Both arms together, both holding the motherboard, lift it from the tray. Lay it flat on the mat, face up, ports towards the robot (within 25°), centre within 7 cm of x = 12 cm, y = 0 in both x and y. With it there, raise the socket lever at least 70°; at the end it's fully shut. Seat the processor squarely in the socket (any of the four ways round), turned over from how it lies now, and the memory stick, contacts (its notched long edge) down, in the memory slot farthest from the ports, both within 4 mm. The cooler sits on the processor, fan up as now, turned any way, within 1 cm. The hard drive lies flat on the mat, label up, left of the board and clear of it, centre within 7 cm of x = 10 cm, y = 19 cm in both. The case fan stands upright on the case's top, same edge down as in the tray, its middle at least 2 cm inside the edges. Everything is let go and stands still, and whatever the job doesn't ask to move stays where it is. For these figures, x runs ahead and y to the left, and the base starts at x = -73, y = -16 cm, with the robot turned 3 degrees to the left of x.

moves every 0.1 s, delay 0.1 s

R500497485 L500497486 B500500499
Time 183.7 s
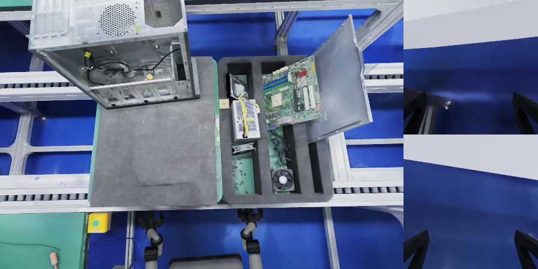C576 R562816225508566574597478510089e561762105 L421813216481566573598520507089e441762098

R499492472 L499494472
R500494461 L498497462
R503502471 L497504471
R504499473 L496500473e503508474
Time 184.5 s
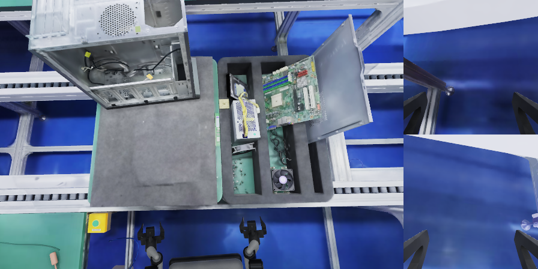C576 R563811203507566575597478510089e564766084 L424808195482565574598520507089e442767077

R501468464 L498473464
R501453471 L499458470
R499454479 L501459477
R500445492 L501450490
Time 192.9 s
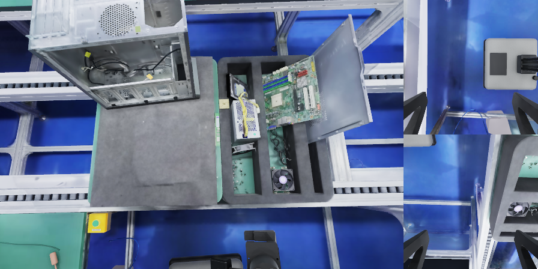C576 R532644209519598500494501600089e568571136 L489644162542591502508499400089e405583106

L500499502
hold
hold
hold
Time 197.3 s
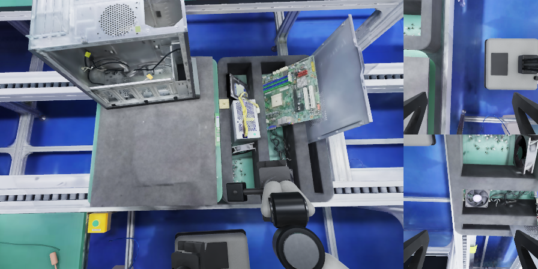C576 R542644249519598500495501600089e577571175 L498644204542591502506500400089e414582149

B519495498
B519495499
B518495499
B518494499
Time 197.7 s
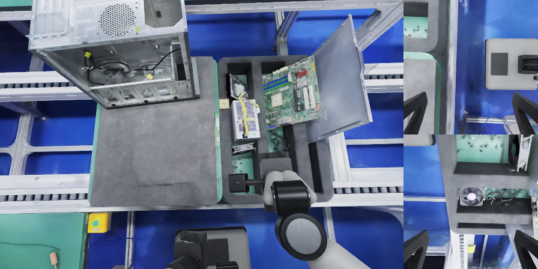C576 R543644254519598500495501600089e578571180 L499644209542591502506500400089e415582154

B518494499
B518494499
B519494499
B519495499
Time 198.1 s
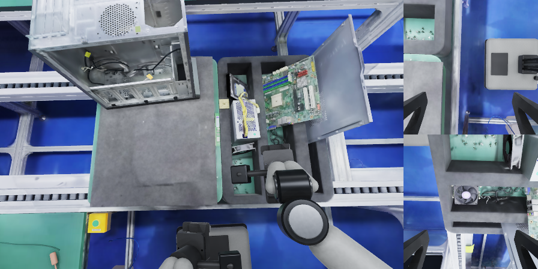C576 R544644259519598500495501600089e579571185 L501644214542591502506500400089e416582159

B519495498
B518495498
B518494499
B518494499
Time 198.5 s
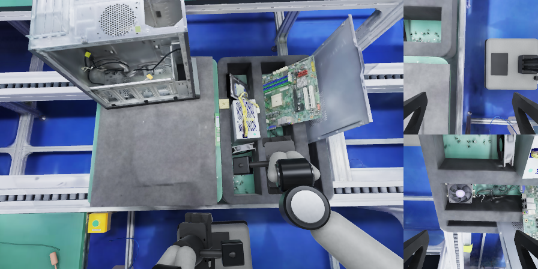C576 R546644263519598500496501600089e580571190 L502644219542591502506500400089e417582164

B518494499
B519494499
B519495499
B519495499
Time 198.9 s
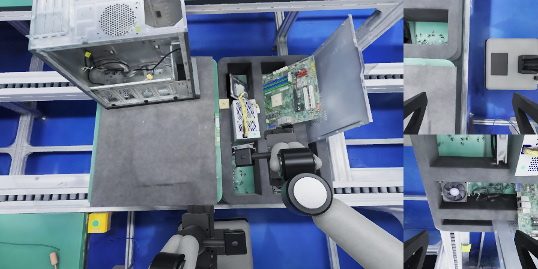C576 R547644268519598500496501600089e581571195 L503644224542591502505500400089e419582169

B518495499
B518494499
B518494499
B518494498
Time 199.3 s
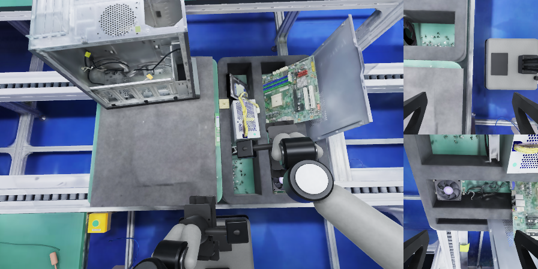C576 R548644273519598500496501600089e582571199 L504644228542591502505500400089e420582174

B519494498
B518495499
B519495499
B518495499
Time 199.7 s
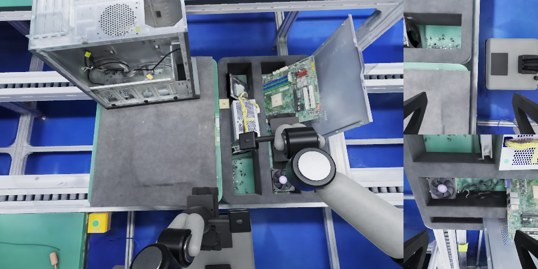C576 R550644278519598500496501600089e584571204 L506644233542591502505500400089e421582179

B518494499
B518494499
B519494498
B519495499
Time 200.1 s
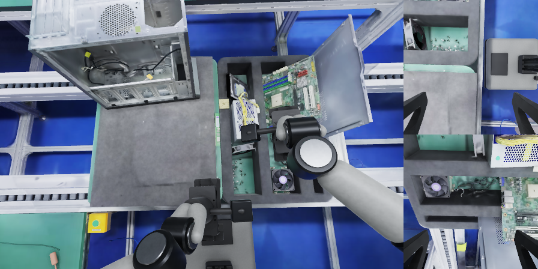C576 R551644283519598500496501600089e585571209 L507644238542591502505500400089e422582184

B519495499
B519495499
B518494499
B518494499
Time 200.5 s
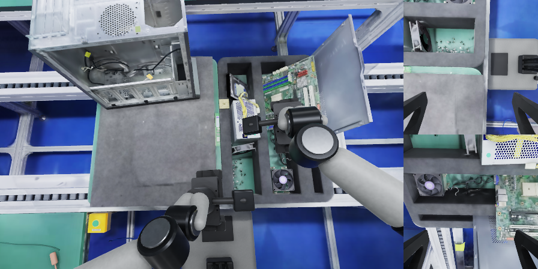C576 R552644288519598500497501600089e586571214 L508644243542591502505500400089e423582190

B518494498
B518494498
B518495499
B519495499
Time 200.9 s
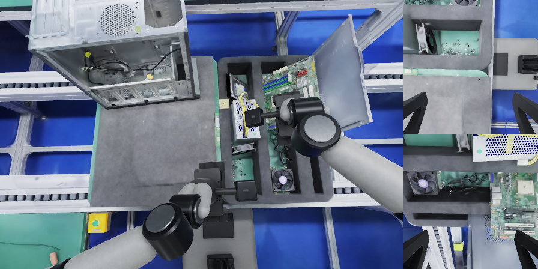C576 R554644292519598500497501600089e587571218 L510644248542591502504500400089e425582195

B519495499
B519494499
B518494499
B518494499
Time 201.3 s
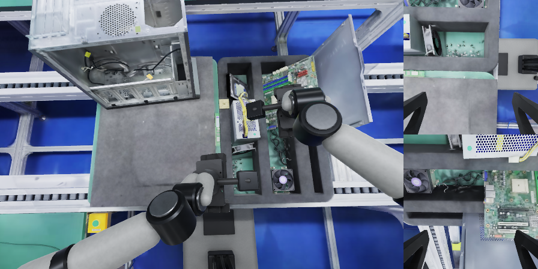C576 R555644297519598500497501600089e589571223 L511644253542591502504500400089e426582200

B518495498
B518495498
B519495499
B519494499
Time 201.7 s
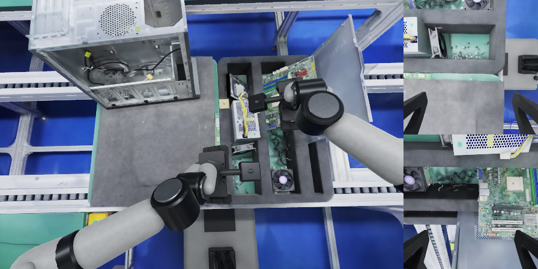C576 R557644302519598500497501600089e590571228 L512644258542591502504500400089e427582205

B519494499
B519494499
B518494499
B518495499
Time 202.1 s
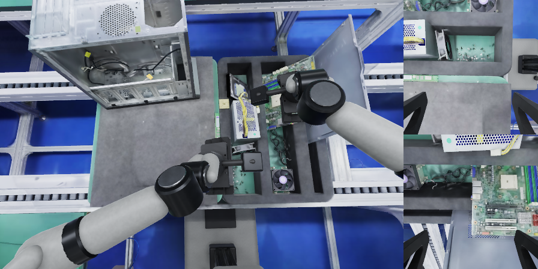C576 R558644307519598500497501600089e591571233 L514644263542591501504500400089e428582210

B518495499
B518495499
B519494498
B519494498
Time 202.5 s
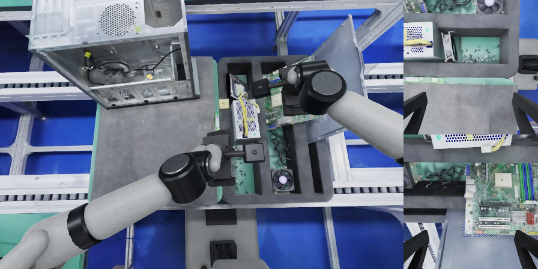C576 R560644312519598500498501600089e592571238 L515644268542591501504500400089e429582215

B519494499
B518494499
B518495499
B518495499
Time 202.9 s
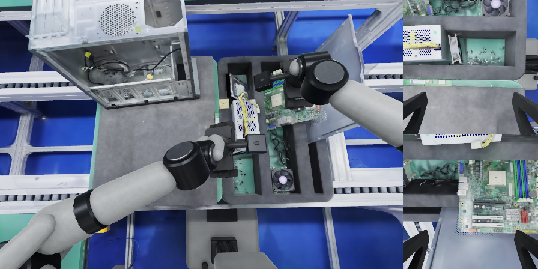C576 R561644317519598500498501600089e594571242 L516644273542591501503500400089e431582220

B518495499
B519495498
B519494499
B519494499
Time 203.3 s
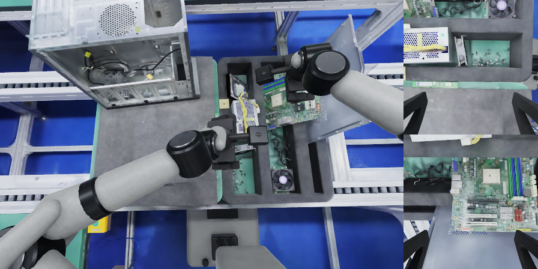C576 R562644321519598500498501600089e595571247 L517644278542591501503500400089e432582225

B519494499
B518494499
B518495499
B518495498
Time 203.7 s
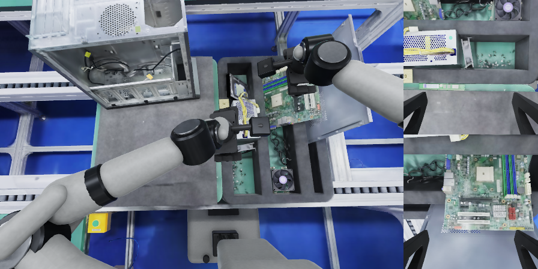C576 R564644326519598500498501600089e596571252 L519644283542591501503500400089e433582230

B518495498
B518494499
B519494499
B519494499
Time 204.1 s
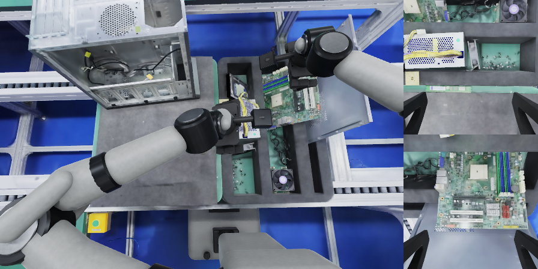C576 R565644331519598500498501600089e598571256 L520644287542591501503500400089e434582235

B519495499
B519495499
B518495499
B518494498
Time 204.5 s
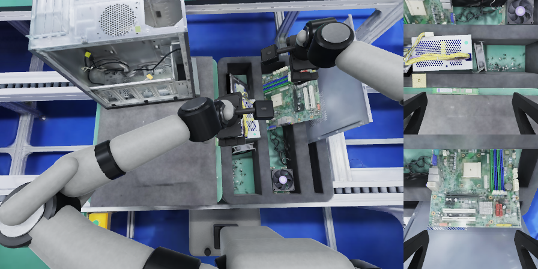C576 R567644336519598500498501600089e599571261 L522644292542591501503500400089e436582240

B518494498
B518494499
B518495499
B519495499
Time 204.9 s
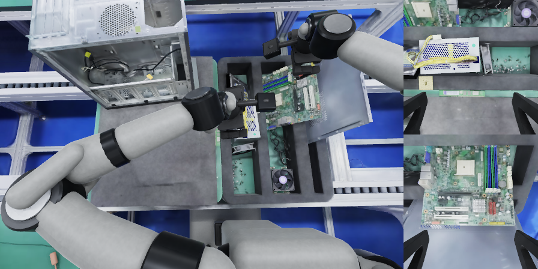C576 R568644341519598500499501600089e600571266 L523644297542591501502500400089e437582245

B519495499
B519494499
B519494499
B518494499
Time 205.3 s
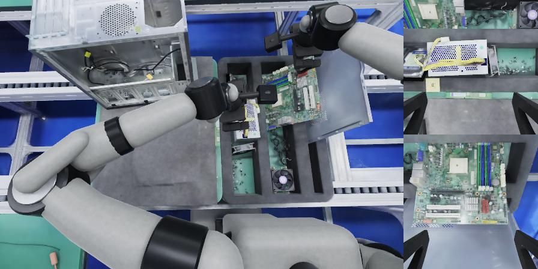C576 R570644346519598500499501600089e602571271 L524644302542591501502500400089e438582250

B518495499
B518495498
B518495498
B518494499
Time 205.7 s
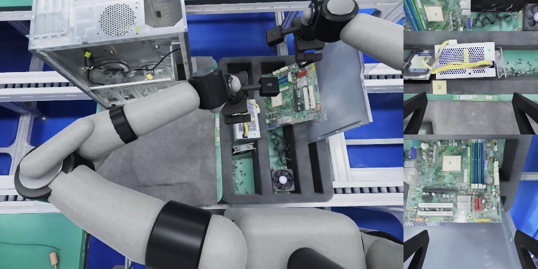C576 R571644350519598500499501600089e603571275 L526644307542591501502500400089e439582255

B514496499
B509497500
hold
hold
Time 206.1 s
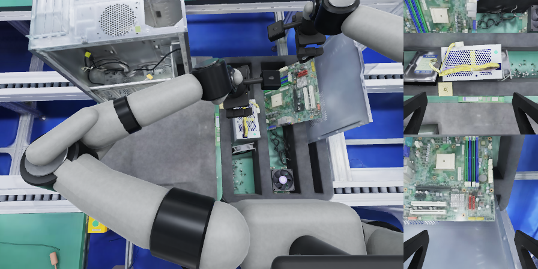C576 R572644353519598500499501600089e604571279 L527644310542591501502500400089e440583259

hold
hold
R499509506501500499460 L510510499500501495461
R498518512501500499460 L519522499500501491461
R497524513500500500460 L524531496498500489476
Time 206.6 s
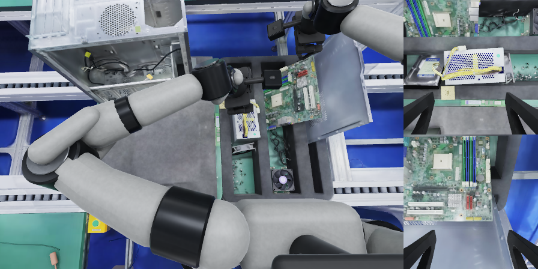C576 R572646356520598501500499600054e603572280 L531647311548588502501501400054e440585260

R497517508499500501471 L515522496498500493500
R496514510500499500487 L516519499500500493500e503509504
R496516514 L520523501501500490500e504513506
R494521515 L523528498500500489500
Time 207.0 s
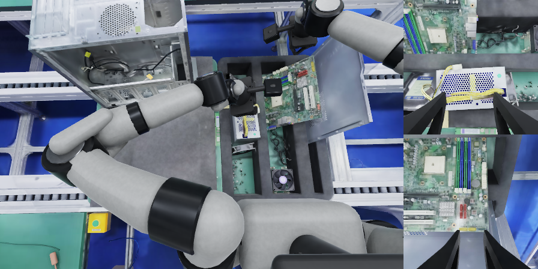C576 R572653360520598501499499600024e600578284 L538657310558581501501500400049e441593262

R495517507 L516518498500500493500
R497516507 L516521496499500493500
R498518511 L521523500500500491500
R499524511 L524531498499500490500
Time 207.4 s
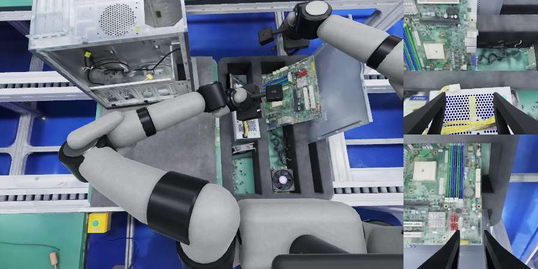C576 R571661364520598501499499600024e597583287 L546665310568574501502500400049e442602264

R498519504 L516521496499500493500
R498518503 L518518496500500495500
R501519505 L523521500501500495500
R502523504 L527525497500501495500
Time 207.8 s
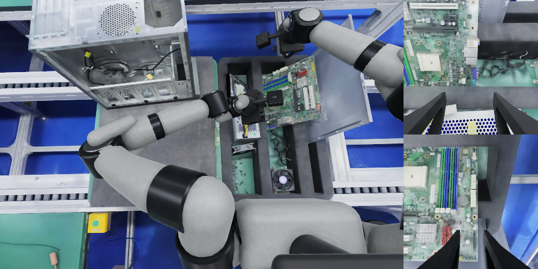C576 R571669366520598501499499600024e595589289 L553674311574568502502501400049e446612266

R501519501 L519518495499501497500
R501514501 L517512498
R501511503 L515512500
R501510503 L515513498
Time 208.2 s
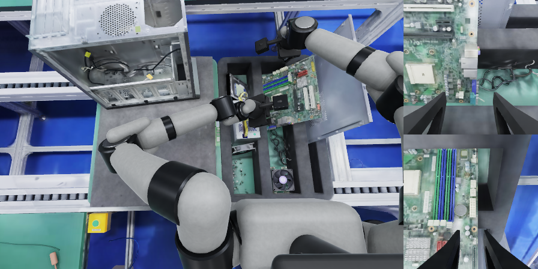C576 R572676366520598500499500600024e594593289 L560680310576565501501500400049e450620269

R501511500 L512511497
R500509500 L509509499
R500506501 L507508499
R501504502 L506508498
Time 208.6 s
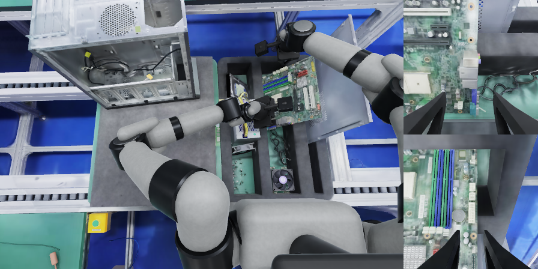C576 R573680366520598500499500600024e594595290 L564683310576565501501500400049e454624270

R500504502 L506507498
R500505502 L506507498
R500505501 L505508498
R500503501 L503507498
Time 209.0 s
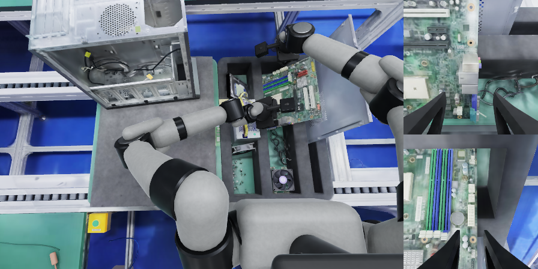C576 R574682366520598500499500600024e593596290 L567685310576564501501500400049e455625271

L500505499
R499499502 L499503499
R499499502 L499503499
R499499502 L499503499
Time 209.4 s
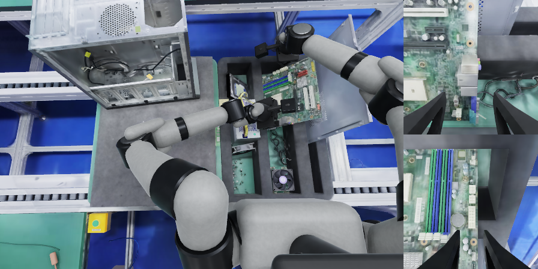C576 R573683366520598500499500600024e593596290 L567685310576565501501500400049e456626271

L499503499
L499502499
hold
hold
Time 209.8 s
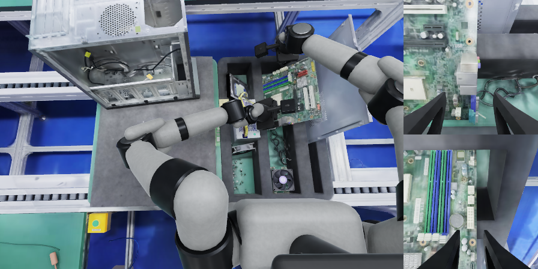C576 R573683366520598500499500600024e593597290 L567686310576565501501500400049e457627271

hold
R502510500501500500500 L509507501
R504518499 L515513502501499500500
R504522496500499501500 L517512499
R503517497 L515508498
R503511500 L511506501
